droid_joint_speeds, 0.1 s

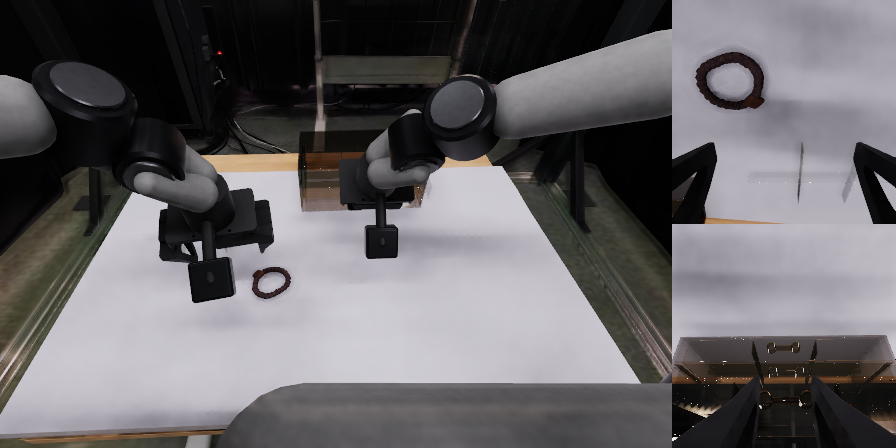R joints 42 158 89 -130 3 -5 -57, 470 5 109, 50 3 -87, -5 100 0, 32. L joints -88 78 -90 -123 -36 -32 -55, 363 211 108, 17 4 -98, -22 97 0, 89. Torso joints 320. Base. Camera 63 60 475, 69 0 -72, 0 -100 1

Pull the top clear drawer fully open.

[-0.02, -0.19, 0.13, -0.36, 0.07, 0.16, -0.11, 0.73, 0.00, 0.00, 0.00, 0.00, 0.00, 0.00, 0.00, 0.00, 0.000, 0.000, 0.000, 0.00]
